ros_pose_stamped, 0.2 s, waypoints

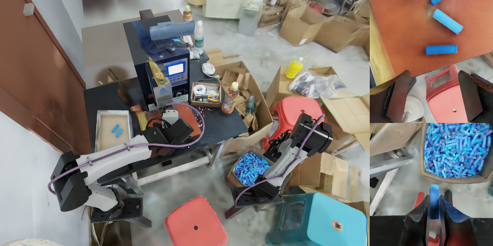R 215 -456 -101, 47 -24 -85, -66 -74 -15, 13. L 235 53 152, 71 -3 -71, -8 -100 -4, 72. Camera -150 12 887, 53 -4 -85, -10 -100 -2
right_pose: {position: {x: 0.2145, y: -0.4560, z: -0.1011}, orientation: {x: 0.891, y: -0.362, z: 0.273, w: 0.025}}
right_gripper: {position: 0.0134}
left_pose: {position: {x: 0.2346, y: 0.0526, z: 0.1525}, orientation: {x: -0.922, y: 0.045, z: -0.384, w: 0.003}}
left_gripper: {position: 0.0718}

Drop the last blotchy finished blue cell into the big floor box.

right_pose: {position: {x: 0.2398, y: -0.4929, z: -0.0955}, orientation: {x: 0.880, y: -0.348, z: 0.322, w: 0.040}}
right_gripper: {position: 0.0000}
left_pose: {position: {x: 0.2471, y: 0.0442, z: 0.1693}, orientation: {x: -0.906, y: 0.015, z: -0.423, w: -0.008}}
left_gripper: {position: 0.0719}
